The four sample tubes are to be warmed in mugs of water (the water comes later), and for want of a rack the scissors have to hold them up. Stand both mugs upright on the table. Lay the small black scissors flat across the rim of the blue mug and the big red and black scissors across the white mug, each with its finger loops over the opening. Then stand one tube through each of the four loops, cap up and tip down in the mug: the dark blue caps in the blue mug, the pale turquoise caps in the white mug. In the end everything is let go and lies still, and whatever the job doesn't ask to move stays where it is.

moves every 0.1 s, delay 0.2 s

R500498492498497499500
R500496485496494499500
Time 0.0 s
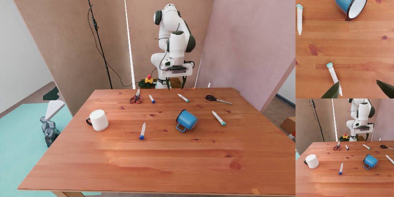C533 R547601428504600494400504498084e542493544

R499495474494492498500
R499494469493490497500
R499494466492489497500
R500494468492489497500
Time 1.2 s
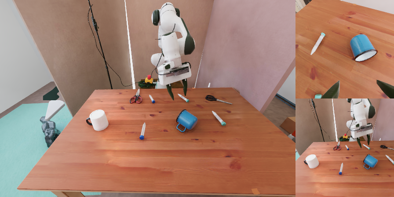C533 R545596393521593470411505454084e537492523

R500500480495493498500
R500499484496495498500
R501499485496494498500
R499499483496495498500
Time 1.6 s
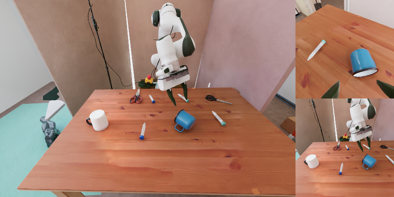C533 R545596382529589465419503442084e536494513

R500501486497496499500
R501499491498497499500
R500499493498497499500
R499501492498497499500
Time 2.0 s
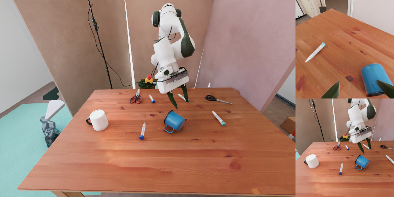C533 R545596377533587463422502437084e536495509

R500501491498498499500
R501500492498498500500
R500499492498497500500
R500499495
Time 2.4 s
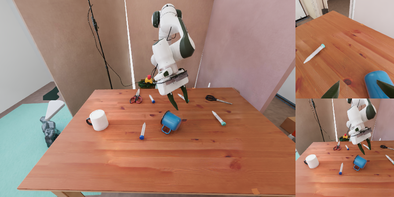C533 R545596374535586461425501434084e536495507

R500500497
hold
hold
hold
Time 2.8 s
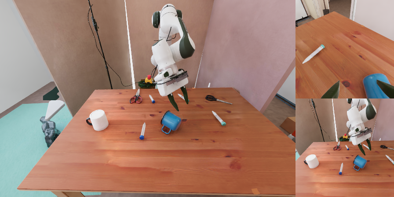C533 R545596372535585461426500433084e536496505

hold
R491498499500499499500
R483497498500497499500
R471498496500496500500
R470499495500495500500
R481501496500497500500
R485500497500498499500
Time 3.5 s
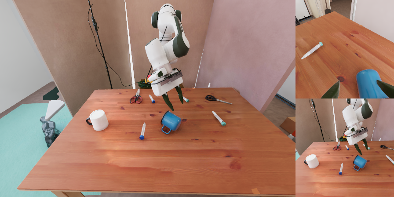C533 R535595371538585463430500429084e535497504

R486501497500497500500
R482501497
R485501497501498500500
R494501498
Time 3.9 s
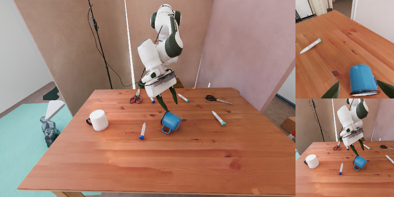C533 R529595370539585464432500427084e533497501

R495501498
R492502499500499500500
R491501499
R492501498500498500500
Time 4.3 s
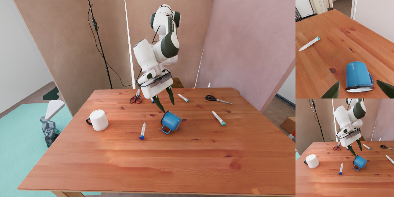C533 R526596370540585465433500425084e533498499

R493501498
R494502499
R496501499
hold
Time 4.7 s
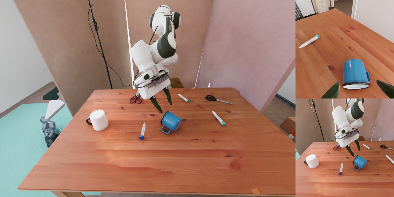C533 R522596369540585466435500424084e532499498

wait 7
R504507497
R507514495
R511524491
R512528489499501500500
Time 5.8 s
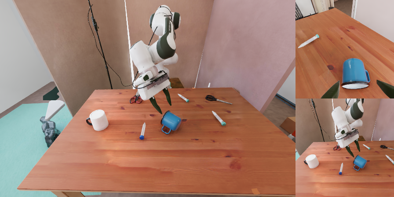C533 R523598369541585466435501424084e532500496

R513528488
R513527488
R510520490
R506514492
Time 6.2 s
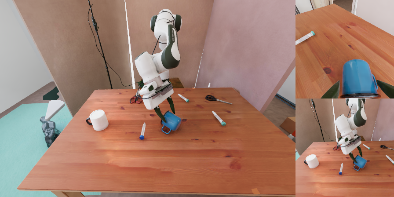C533 R528609365540585466435501424084e533503490

R502505497500500500460
R500500499500500500460
R500499500500500500460
R500499500500500500460
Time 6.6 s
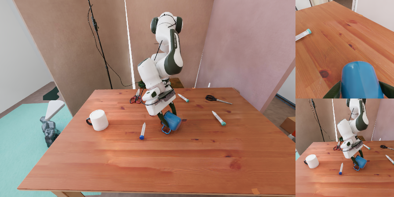C533 R531615362540585466434500424079e533506486

R500499500500500500460
R500490500
R500481500
R501472502500500501490
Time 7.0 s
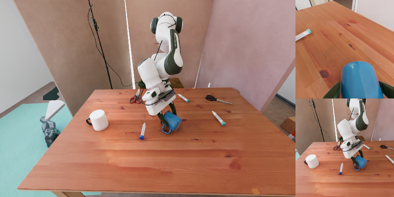C533 R531614362540585466434500424079e533505486

R500470504500499502490
R504482507500494508490
R507493508500490513490
R510501509500490516490
